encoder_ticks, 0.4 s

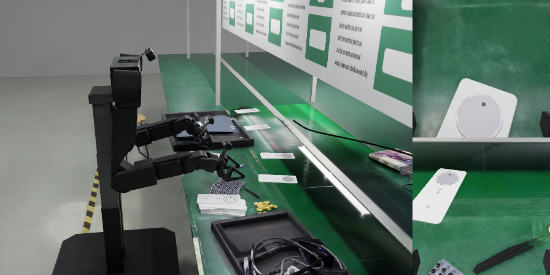R joints 5 4 -2 -106 -4 0 32, 440 -233 89, 93 -2 -36, -2 -100 0, 99. L joints -7 1 -9 114 -4 6 -62, 379 149 65, 71 -3 -70, -4 -100 0, 99. Camera 88 -1758 806, 13 93 -34, 99 -14 0
2104,2093,2024,845,2002,2048,2410,99,1972,2059,1943,3342,2003,2115,1344,99

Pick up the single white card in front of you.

2104,2093,2024,845,2002,2048,2410,99,1950,2045,1939,3295,2019,2130,1410,99
